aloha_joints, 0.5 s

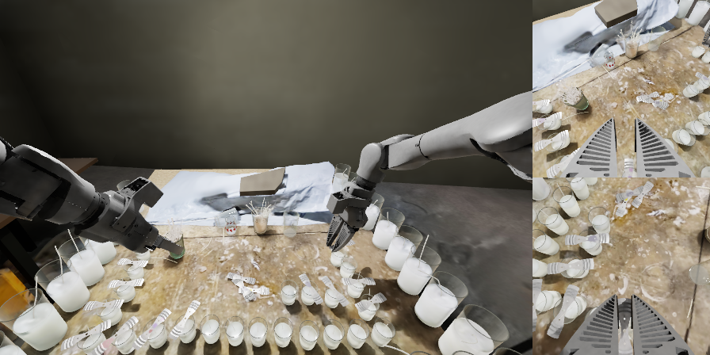R joints 55 -26 -154 -56 56 21 59, 568 -213 107, -10 26 -96, 93 36 0, 21. L joints 56 82 -21 -128 -117 75 27, 446 262 236, 44 -25 -87, -49 -87 0, 32. Base. Camera 47 25 678, 87 -1 -50, -1 -100 1
[0.977, 1.427, -0.365, -2.237, -2.041, 1.312, 0.473, 0.27, 0.952, -0.460, -2.685, -0.983, 0.982, 0.374, 1.034, 0.18, 0.000, 0.000, 0.000]

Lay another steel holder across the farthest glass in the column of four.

[0.977, 1.427, -0.365, -2.237, -2.041, 1.312, 0.473, 0.27, 0.880, -0.433, -2.673, -0.908, 0.983, 0.395, 1.027, 0.17, 0.000, 0.000, 0.000]
